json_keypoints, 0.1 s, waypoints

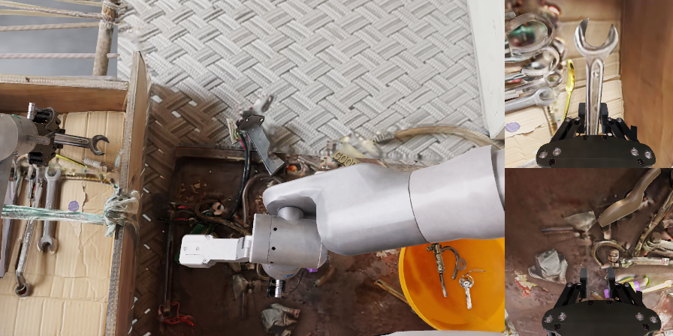R 256 17 55, -1 2 -100, 100 -10 -1, 23. L 472 381 85, 33 -5 -94, 93 -15 34, 17. Camera 131 53 988, 31 0 -95, 1 -100 0
{"right": {"points": [257.7, 14.3, 175.0, 234.9, 19.2, 55.3, 278.0, 15.0, 54.8]}, "left": {"points": [432.7, 386.7, 198.0, 489.8, 377.8, 91.2, 455.0, 383.5, 78.7]}}

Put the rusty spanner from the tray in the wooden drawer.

{"right": {"points": [258.9, 20.3, 170.8, 236.5, 23.6, 50.9, 280.6, 20.1, 50.8]}, "left": {"points": [437.7, 383.6, 182.3, 483.9, 376.0, 71.3, 465.1, 379.1, 65.1]}}
